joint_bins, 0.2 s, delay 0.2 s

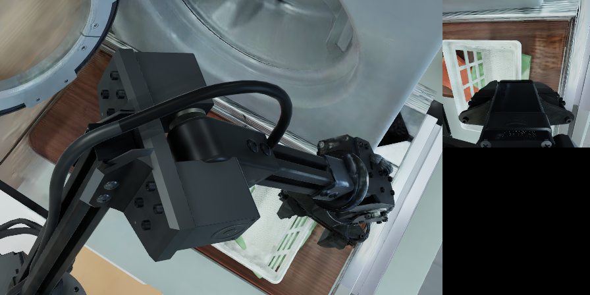R joints -40 27 25 18 47 -52, 238 -164 64, 0 25 -97, -3 -97 -25, 49. Camera 29 -170 694, 35 20 -92, 50 -87 0

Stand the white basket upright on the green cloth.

126 119 126 125 140 131 254
